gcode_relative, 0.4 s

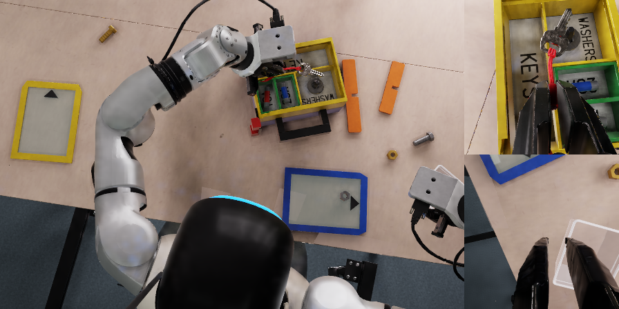R 215 -287 99, 3 26 -97, 99 -16 -1, 15. L 378 19 89, 26 -62 -74, -92 -40 0, 7. Camera 56 7 920, 17 6 -98, 30 -95 0

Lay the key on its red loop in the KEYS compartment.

T1 G91 G1 X0.0 Y0.0 Z0.0 A0.0 B0.0 C0.0 S15.0
T2 G91 G1 X13.9 Y-5.6 Z-4.4 A1.3 B1.2 C3.3 S0.0
